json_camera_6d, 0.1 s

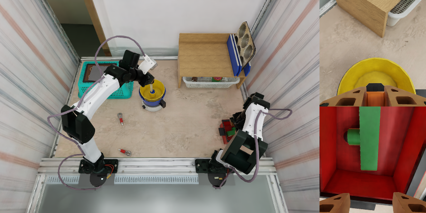R 393 116 908, 1 50 87, 21 85 -49, 36. L -47 -152 901, 56 -6 83, 64 67 -38, 14. Camera 960, -1 -48 -88
{"right": {"position": [0.393, 0.116, 0.908], "rotation": [0.977, -0.190, 0.100, 0.215, 0.847, -0.487], "gripper": 0.036}, "left": {"position": [-0.047, -0.152, 0.901], "rotation": [0.526, -0.744, -0.412, 0.641, 0.665, -0.383], "gripper": 0.014}}

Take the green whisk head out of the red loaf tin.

{"right": {"position": [0.393, 0.120, 0.919], "rotation": [0.979, -0.184, 0.092, 0.206, 0.850, -0.484], "gripper": 0.036}, "left": {"position": [-0.046, -0.154, 0.903], "rotation": [0.518, -0.738, -0.432, 0.641, 0.670, -0.376], "gripper": 0.000}}
